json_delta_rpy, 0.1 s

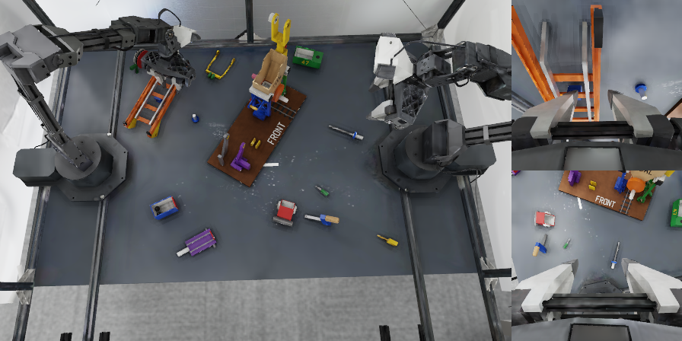R 39 -268 298, 10 48 -87, 98 -20 0, 62. L 232 244 64, -21 12 -97, -44 -90 -1, 43. Camera -319 -13 968, 30 1 -95, -2 -100 -1

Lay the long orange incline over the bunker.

{"right": {"grip": 1.00}, "left": {"position": {"x": -0.6, "y": 0.2, "z": -2.7}, "grip": 0.71}}
